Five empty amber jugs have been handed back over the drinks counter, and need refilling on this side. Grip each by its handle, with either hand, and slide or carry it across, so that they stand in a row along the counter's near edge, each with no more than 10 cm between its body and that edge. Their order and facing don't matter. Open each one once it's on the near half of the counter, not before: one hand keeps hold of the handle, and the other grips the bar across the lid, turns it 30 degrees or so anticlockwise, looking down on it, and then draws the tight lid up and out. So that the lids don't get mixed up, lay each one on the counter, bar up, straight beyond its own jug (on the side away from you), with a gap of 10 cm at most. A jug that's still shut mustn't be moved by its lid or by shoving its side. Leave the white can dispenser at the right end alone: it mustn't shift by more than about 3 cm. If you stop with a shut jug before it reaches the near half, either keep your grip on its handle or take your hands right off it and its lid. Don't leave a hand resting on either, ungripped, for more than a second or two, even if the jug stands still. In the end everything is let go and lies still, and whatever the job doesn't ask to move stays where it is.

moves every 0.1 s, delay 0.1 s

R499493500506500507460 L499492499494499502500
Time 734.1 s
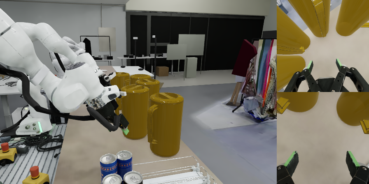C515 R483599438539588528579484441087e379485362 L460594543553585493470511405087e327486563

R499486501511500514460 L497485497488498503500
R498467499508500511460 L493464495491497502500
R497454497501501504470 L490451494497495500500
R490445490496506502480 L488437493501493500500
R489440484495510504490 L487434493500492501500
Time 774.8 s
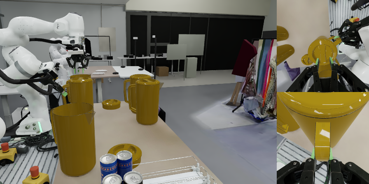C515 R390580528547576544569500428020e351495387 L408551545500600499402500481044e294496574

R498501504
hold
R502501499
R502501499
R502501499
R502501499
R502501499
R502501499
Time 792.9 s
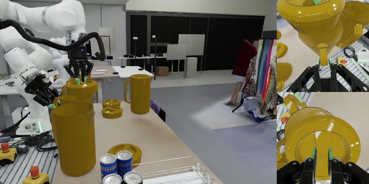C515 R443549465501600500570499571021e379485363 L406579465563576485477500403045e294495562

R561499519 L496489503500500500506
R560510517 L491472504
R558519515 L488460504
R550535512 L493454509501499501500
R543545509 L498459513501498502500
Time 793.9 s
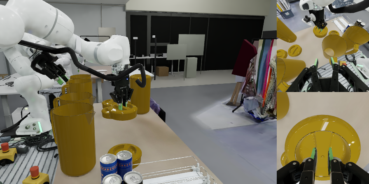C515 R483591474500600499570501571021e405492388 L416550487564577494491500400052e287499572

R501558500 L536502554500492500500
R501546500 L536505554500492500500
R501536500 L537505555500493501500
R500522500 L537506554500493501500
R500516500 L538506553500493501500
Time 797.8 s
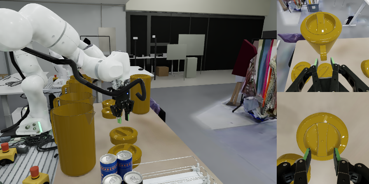C515 R483590474501600500570499572043e406493388 L480579568561577518529499404052e335486560

R498434500 L507507501
R499436500 L504503501501499500460
R499435500 L502501501500499500460
R497436494 L501499500500500500460
R494440489 L500500500500500500460
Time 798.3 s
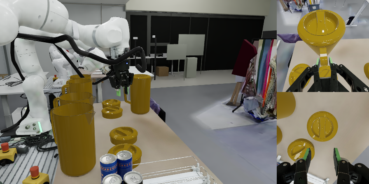C515 R483555473501600500570500571043e400489383 L481580568562577519530500405026e338487560

R491455482 L500500500500500500469
R490468479 L500500500500500500478
R493484482 L500500500500500500480
R495491488 L500500500500500500480
R497498496 L500500500500500500480
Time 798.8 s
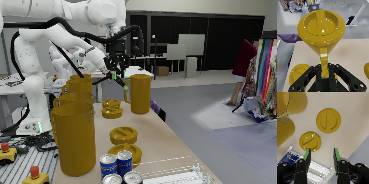C515 R480543464501600499570500571043e397488379 L481580569562577519530500405020e338487560

R498500499
hold
hold
hold
hold
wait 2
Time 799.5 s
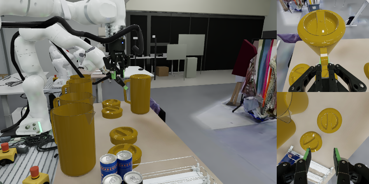C515 R479543464500600500570500572043e396487378 L481580569562576519530500405020e338487560

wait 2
L499499493
L498499486
R497499502500503500500 L494498468
R494499504500506500500 L492496457
R486498510500514500500 L487495446
R480498513500521500500 L486495444
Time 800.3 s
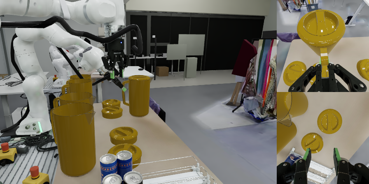C515 R477542466500600500578500563043e395487378 L478579551561577518529499404021e335487557

R475498516500524500500 L481497445
R474498516500525500500 L478497446
R474499517500526499500 L470498450
R474499517499526499500 L465497453501501500490
R475500517499526499500 L457498461
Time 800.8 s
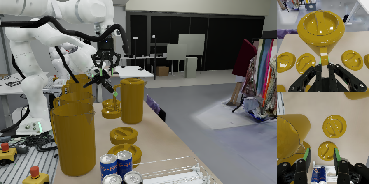C515 R462541475500600500598500519043e393487379 L465579522561577518528500404021e324487552

R476500517500526500500 L452497467500502500490
R476500517500526500500 L445498475
R476500518500526500500 L442498480500502500490
R475500518500526499500 L441498485
R476500518499526499500 L441497485500502500490
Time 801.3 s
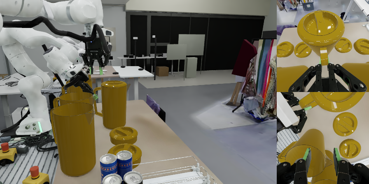C515 R448541484499600500595501469043e391487380 L436579508562577516525500403021e302492556

R476501518499526499500 L440497485
R476502518500526500500 L440498485
R476503518500526500500 L442499487500502500490
R476503518500527500500 L445500488499503500490
R475505519499526499500 L455501492499502500490
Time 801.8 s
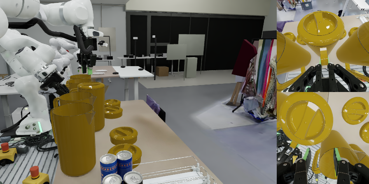C515 R434542493499600500568501427043e391488383 L406579500563577514521500402021e282503570

R476506518499526499500 L465501494500502500490
R476507518500526499500 L479500496
R477509517500525500500 L486499497
R482512515500520500500 L493499499
R485515513500516499500 L497498499
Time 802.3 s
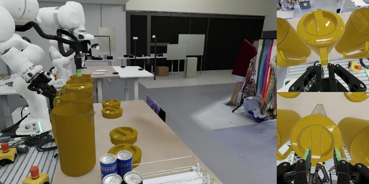C515 R421547501499600500529500404043e391489387 L395580498563577513519500402020e278509581

R493513507500510499500 L499498500
R496512503500504499500 L499498500e503499506
R501505502 L499498500e503499506
R501502501
R501499501
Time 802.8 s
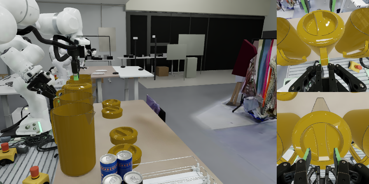C515 R419551503500600500520500402043e391489388 L395580498563577513519500402020e278509581

hold
hold
hold
hold
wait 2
R500502501500497500500
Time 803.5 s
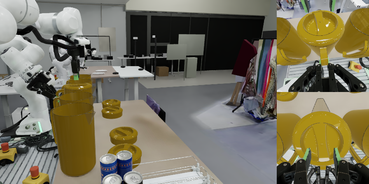C515 R419551503500600500520500402043e391489388 L395580498563577512519500402020e278509582

R500504502500495500500
R499512502500492500500
R499519502500490500500
R499521501500494500500
R500518500
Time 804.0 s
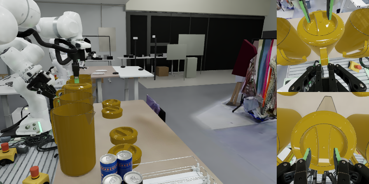C515 R419558504500600499531499405043e391489389 L395580498563577512519500402020e278509582

R501511500
R500508500
R500503499501499500460
R500502499500499500460
R500501499500500500460
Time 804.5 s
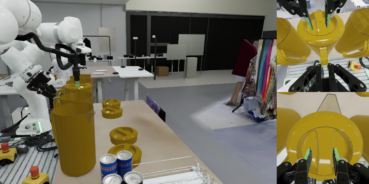C515 R419562504500600500532500405030e391489389 L395579498563577512519500402020e278509582

R500500499500500500469
R500500500500496500478
R500500500500491500478
R499500500500481500478
R499500501501473501490
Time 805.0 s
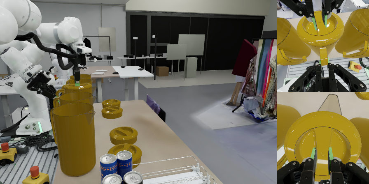C515 R419562503501600499547499412021e391489388 L395579498563577513520500402020e278509582

R499500501501474501490
R499500501501476501490
R499500501501484500490
R499500501501491500490
R499496501501495500490
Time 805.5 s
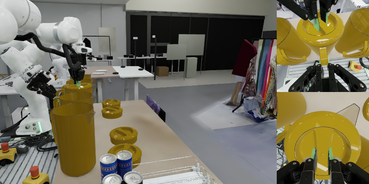C515 R419562503500600499576499434021e391489388 L394579498563577513520500402020e278508582

R499492501
R499481502
R499471502
R500471502 L499502500
R499481499
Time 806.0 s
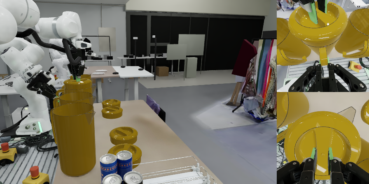C515 R419552504501600501576500435021e391489388 L394580498563577512519500402021e278509582

R499495499
hold
hold
hold
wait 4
R507499502500502500490 L500500501500501500532
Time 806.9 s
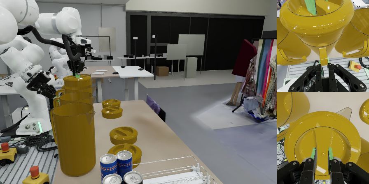C515 R419551504500600500576500435021e392490390 L394580498563577512519500402021e278508582

R514498505 L500500501500501500532
R533496511499505500490 L500500501500500500531
R546495516499508500490 L500501501500500500523
R559496520500510500490 L499496500500500500515
R563497522500510500490 L497490499500501500506
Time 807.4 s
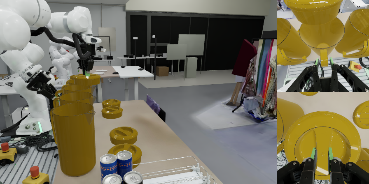C515 R438549510500600500568501427021e400496398 L394579498563577512519500402052e278509583

R560505519499511500490 L493475500
R556512518499511500490 L490465500
R542527512500509499490 L491453501
R530535506500508499490 L495449502500501502500
R517552500500507499490 L508453508499502504500
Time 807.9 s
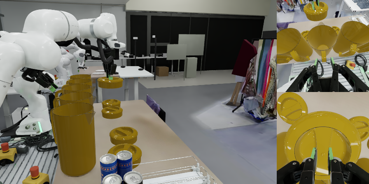C515 R465563516500600499553500415021e413508411 L392556498563577511518500402051e278511587

R512564499500505500490 L517460513499503506500
R505572499 L530466524500505507500
R502568499 L536466530500506508500
R499563500 L539468537499506509500
R500563500 L538470537499507510500
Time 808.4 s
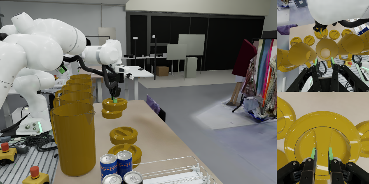C515 R467599516499600499550500413021e415510412 L408537513552585505509500400051e284506587

R501552501 L534473534499506509500
R501541501 L532474532500506508500
R500524501 L526480526501505506500
R500518500 L521484521500503505500e516488493
R501511501 L513491512500503503500e510492494
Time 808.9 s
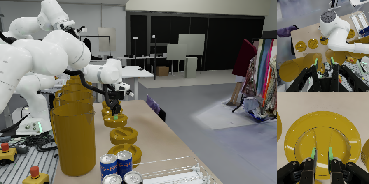C515 R467616516499600499550500413021e417514414 L422526527543590501502500400051e293500586

R501507501 L508495507500502502500
R500503501500501499522 L503499502
R500502500500501499522
R500501500500500499522
R501501500500500499515
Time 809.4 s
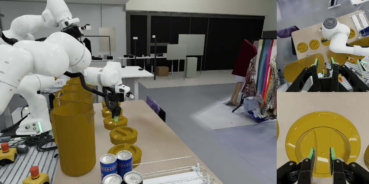C515 R467618516499600499549500413038e417514415 L424524529541591500500500400051e295498585

R500494500500500499505
R500488500
R500472499
R500461499
R499445500
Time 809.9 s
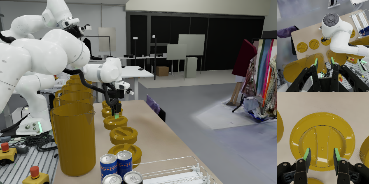C515 R468604516500600500549500413043e416511413 L424524529541591500500500400051e295498585

R498437500
R498432500
R498433499
R499438499
R499440498
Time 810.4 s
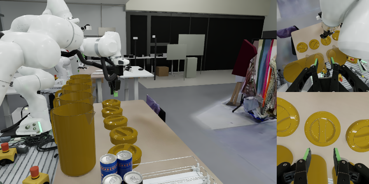C515 R467568515500600500549500413043e412506408 L424525529541591500500500400051e295498585

R500451490500499500500
R501461482501499499500
R502473461502498498500
R501475445502497497500
R500480435502497496500
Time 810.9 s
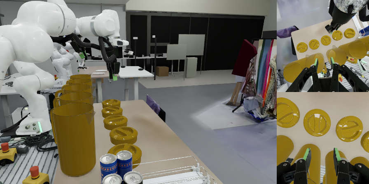C515 R469549497504600502553500415043e404497396 L424525529541591500500500400051e295498585

R499483436503497496500
R501487436503496496500
R502486434503496496500
R500485437503497496500
R500486441503497496500
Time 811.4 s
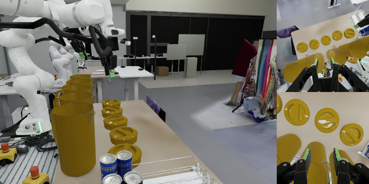C515 R469539463511599507558499418043e386486370 L424525529541591500500500400051e295498585

R501490451503497497500
R501492460503498498500
R501496476
R500498486501499499500
R500501496
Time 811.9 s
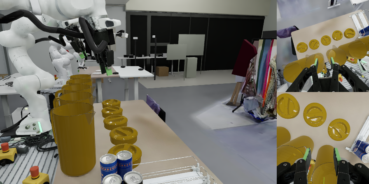C515 R470535447513599510560500420043e376485359 L424525529541591500500500400051e295498585

R500502499
hold
hold
hold
hold
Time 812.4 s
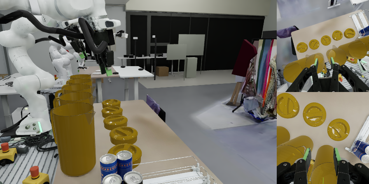C515 R470535447513599511560500420043e375485358 L424525529541591500500500400051e295498585

hold
hold
hold
hold
hold
